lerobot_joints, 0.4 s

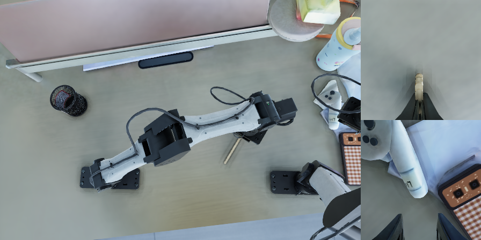R joints -30 67 48 -63 0 2, 178 -414 106, 13 -8 -99, -52 -85 0, 32. L joints -70 143 123 -74 0 -39, 155 -130 15, -3 6 -100, -52 -85 -3, 5. Camera -7 -7 860, 24 10 -97, 3 -100 -10
{"right_j1.pos": -30.1, "right_j2.pos": 66.9, "right_j3.pos": 48.5, "right_j4.pos": -62.6, "right_j5.pos": 0.4, "right_j6.pos": 1.6, "right_grip.pos": 33, "left_j1.pos": -70.4, "left_j2.pos": 142.8, "left_j3.pos": 123.1, "left_j4.pos": -73.9, "left_j5.pos": 0.5, "left_j6.pos": -39.0, "left_grip.pos": 5}

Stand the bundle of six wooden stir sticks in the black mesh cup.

{"right_j1.pos": -30.1, "right_j2.pos": 66.9, "right_j3.pos": 48.5, "right_j4.pos": -62.6, "right_j5.pos": 0.4, "right_j6.pos": 1.6, "right_grip.pos": 33, "left_j1.pos": -67.9, "left_j2.pos": 124.3, "left_j3.pos": 106.1, "left_j4.pos": -68.8, "left_j5.pos": -2.9, "left_j6.pos": -38.8, "left_grip.pos": 0}
